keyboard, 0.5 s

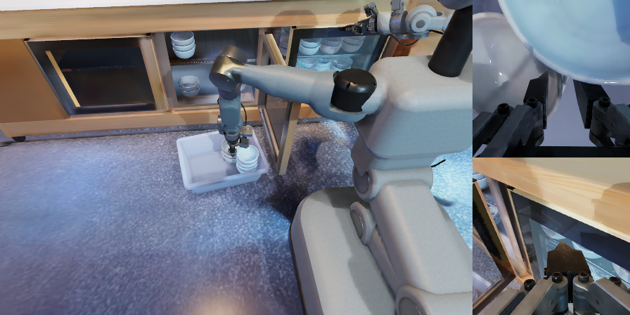R 445 573 1178, -67 41 62, 68 0 74, 0. L -18 1095 930, 0 97 24, -1 24 -97, 23. Camera 1198, 0 77 64, 100 0 0

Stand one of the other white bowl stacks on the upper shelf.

L> x23
